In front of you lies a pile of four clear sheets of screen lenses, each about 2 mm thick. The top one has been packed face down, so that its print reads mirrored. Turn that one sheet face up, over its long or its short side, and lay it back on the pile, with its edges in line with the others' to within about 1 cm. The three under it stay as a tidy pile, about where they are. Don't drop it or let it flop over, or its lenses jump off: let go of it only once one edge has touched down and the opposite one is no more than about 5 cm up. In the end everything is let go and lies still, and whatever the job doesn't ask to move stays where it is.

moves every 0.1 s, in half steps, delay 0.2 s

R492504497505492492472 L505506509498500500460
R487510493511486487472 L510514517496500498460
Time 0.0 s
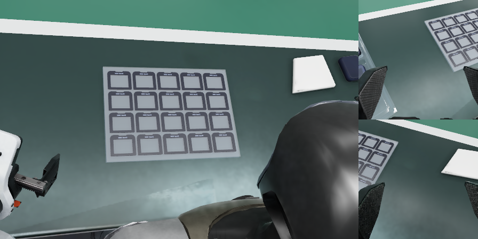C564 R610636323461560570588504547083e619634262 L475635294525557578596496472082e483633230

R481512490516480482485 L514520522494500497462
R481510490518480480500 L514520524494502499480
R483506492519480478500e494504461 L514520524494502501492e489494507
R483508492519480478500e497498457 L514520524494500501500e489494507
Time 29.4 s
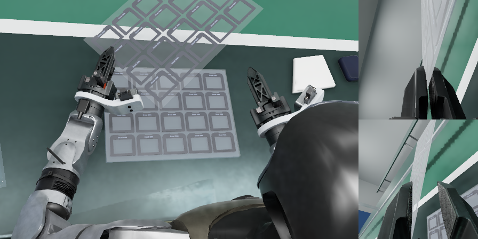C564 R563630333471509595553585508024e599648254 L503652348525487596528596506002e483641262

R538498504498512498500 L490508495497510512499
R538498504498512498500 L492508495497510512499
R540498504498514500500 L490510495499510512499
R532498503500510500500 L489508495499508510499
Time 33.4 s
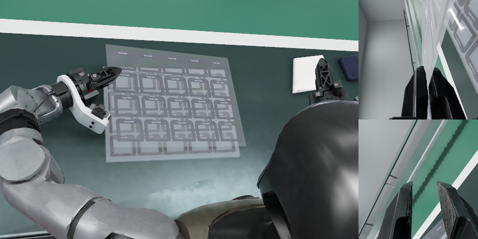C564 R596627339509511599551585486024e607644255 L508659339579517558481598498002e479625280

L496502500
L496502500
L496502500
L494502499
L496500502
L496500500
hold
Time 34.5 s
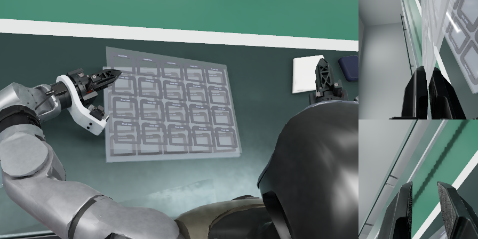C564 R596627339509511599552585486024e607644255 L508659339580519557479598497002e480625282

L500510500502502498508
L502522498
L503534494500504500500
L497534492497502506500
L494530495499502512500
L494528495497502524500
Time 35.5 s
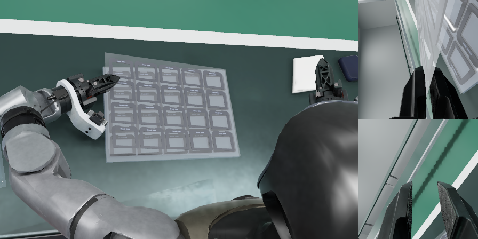C564 R596627339509511599552585486024e607644255 L507665338578526557469595499005e480626281

L492540495491500545508
L495534493493500531514
L493528493494500519512
L496512498497500506506
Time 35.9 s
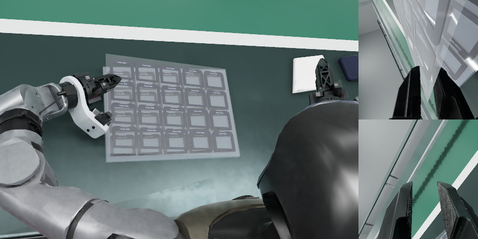C564 R596627339509511599552585486024e607644255 L507670338570545555448586495015e477624278

L498506500
L498504500
L500504498
L488502499
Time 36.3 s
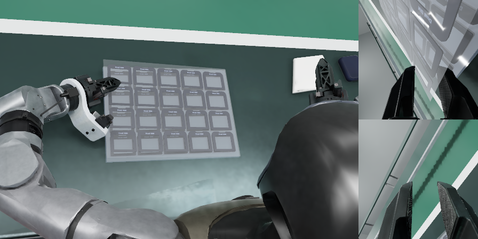C564 R596627339509511599552585486024e607644255 L506671338569547555447585494021e477624278

L476500497
L478500498
L474498495
L472494497
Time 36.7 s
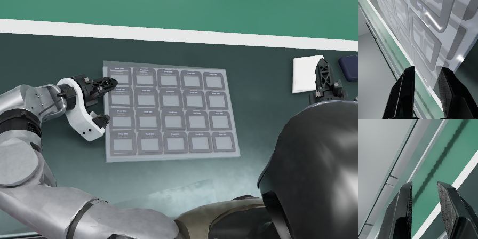C564 R596627339509511599552585486024e607644255 L504671338569548554446584494021e477624278

L464492496
L470494497
L472490495
L472484495
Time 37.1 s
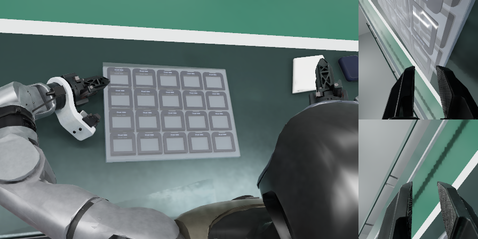C564 R596627339509511599552585486024e607644255 L500670337569547555447585495021e477622279

L472478495
L472478495
L474478495
L476484495
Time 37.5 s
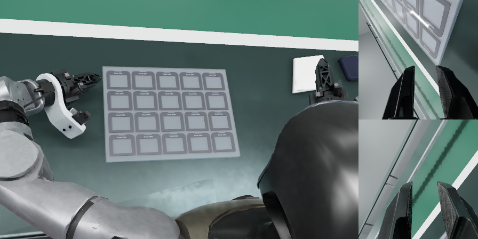C564 R596627339509511599552585486024e607644255 L496666337570547554447585495021e476620280

L480482496
L480476496
L480472496
L484472496
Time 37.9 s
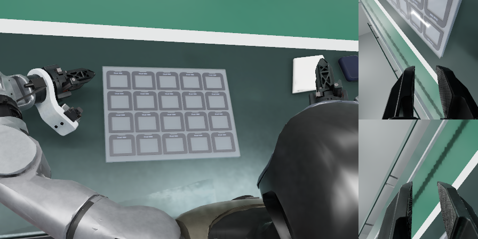C564 R596627339509511599552585486024e607644255 L493662337569547554447584495021e476617280

L484472496
L484470496
L488478497
L490490495
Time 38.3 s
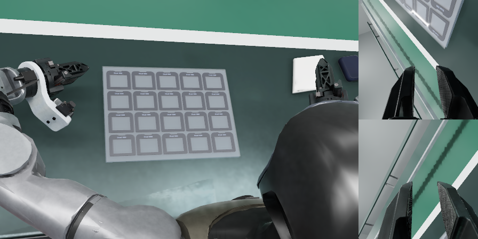C564 R596627339509511599552585486024e607644255 L490656337570547554447584495021e475614280

L494498497
L494500497
L496500500
hold
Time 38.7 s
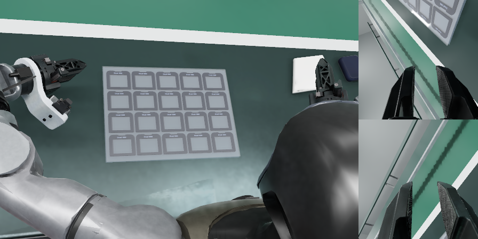C564 R596627339509511599552585486024e607644255 L489655336569547554447584495021e474613280

L496500500
hold
hold
hold
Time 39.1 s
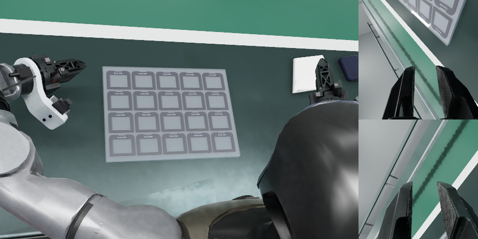C564 R596627339509511599552585486024e607644255 L489655336569548554446584495021e474613280

hold
hold
hold
hold
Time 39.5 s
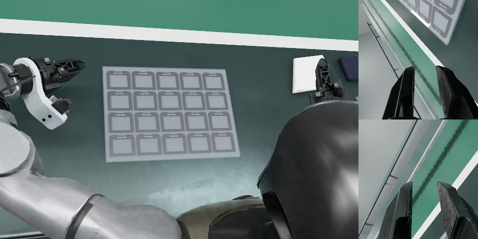C564 R596627339509511599552585486024e607644255 L489655336569548554446584495021e474613280

hold
hold
hold
hold
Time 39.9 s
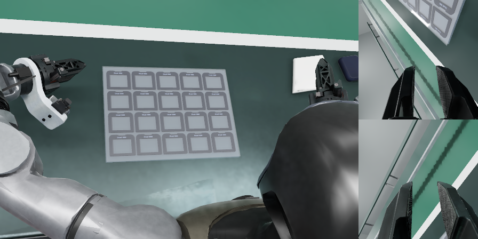C564 R596627339509511599552585486024e607644255 L489655336569548554446584495021e474613280

done
